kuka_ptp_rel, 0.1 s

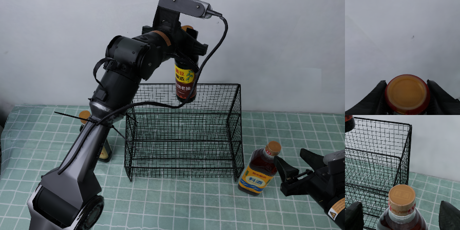R joints 22 45 -36 -20 17 20, 275 -198 295, 87 29 -39, 31 -95 0, 62. L joints -27 111 -136 -1 49 0, 496 46 457, 84 -40 -37, -43 -90 -1, 29. Camera 4 59 794, 61 3 -79, 4 -100 0

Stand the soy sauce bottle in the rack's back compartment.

R: GRIP(62.6)
L: PTP_REL {A1 0.01, A2 -0.19, A3 1.62, A4 -0.16, A5 -1.02, A6 0.14}
L: GRIP(0.0)
